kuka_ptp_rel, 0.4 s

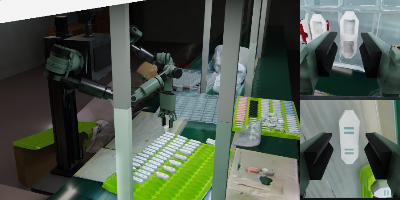R joints 162 -106 -115 -52 30 114 -21, 428 20 46, 0 1 -100, 96 -28 0, 37. L joints 48 60 -42 -124 -60 123 -88, 320 421 47, -3 24 -97, 8 -97 -24, 27. Camera 938 -1677 846, -32 88 -34, 94 34 0

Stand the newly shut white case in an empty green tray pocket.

R: PTP_REL {A1 -0.83, A2 0.04, A3 -0.39, A4 0.21, A5 -0.19, A6 -1.18, A7 -0.23}
R: GRIP(32.1)
L: PTP_REL {A1 1.82, A2 1.26, A3 -1.10, A4 0.73, A5 2.46, A6 0.66, A7 1.63}
L: GRIP(26.4)
